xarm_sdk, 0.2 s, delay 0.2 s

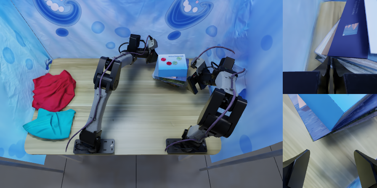R 315 -281 119, 54 53 -65, 73 -68 5, 86. L 515 -121 74, 6 -98 -20, -100 -6 -1, 4. Camera -165 0 880, 47 -1 -88, -1 -100 0
right.set_servo_cartesian([314.6, -281.2, 119.1, 175.6, -49.3, 50.1])
right.set_gripper_position(837)
left.set_servo_cartesian([515.1, -120.8, 74.2, -178.0, -78.5, -88.6])
left.set_gripper_position(36)

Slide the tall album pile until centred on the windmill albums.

right.set_servo_cartesian([315.2, -290.9, 124.0, 172.4, -47.9, 50.5])
right.set_gripper_position(848)
left.set_servo_cartesian([501.6, -85.2, 71.4, -182.0, -73.8, -84.3])
left.set_gripper_position(427)
